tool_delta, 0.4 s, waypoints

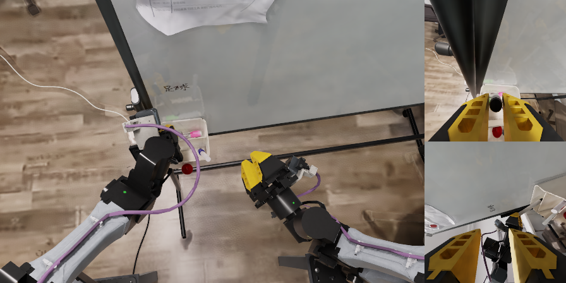R 83 778 192, -60 -5 80, -30 94 -17, 40. L -116 837 280, 7 54 84, 95 -28 11, 16. Camera 1914, 0 96 29, 100 0 0

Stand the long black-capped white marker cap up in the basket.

R500500500500500500501 L477485520503501501484
